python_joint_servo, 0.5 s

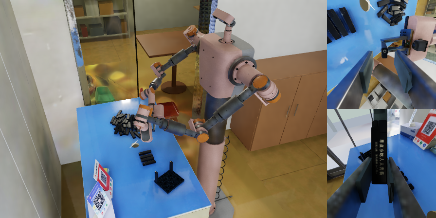R joints 141 -76 -152 -79 86 32 -30, 476 77 165, 28 90 -34, 93 -35 -14, 18. L joints -135 -99 99 -71 -53 119 -23, 509 140 219, -34 -64 -69, -14 -69 71, 29. Camera 825 1243 1141, -28 -78 -56, -94 34 0
right.servo_j([2.465, -1.321, -2.658, -1.373, 1.507, 0.562, -0.526])
right.gripper.move(0.018)
left.servo_j([-2.354, -1.727, 1.731, -1.245, -0.931, 2.080, -0.393])
left.gripper.move(0.029)

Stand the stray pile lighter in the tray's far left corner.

right.servo_j([2.424, -1.338, -2.595, -1.365, 1.476, 0.604, -0.551])
right.gripper.move(0.000)
left.servo_j([-2.307, -1.692, 1.846, -1.275, -0.999, 1.985, -0.428])
left.gripper.move(0.030)
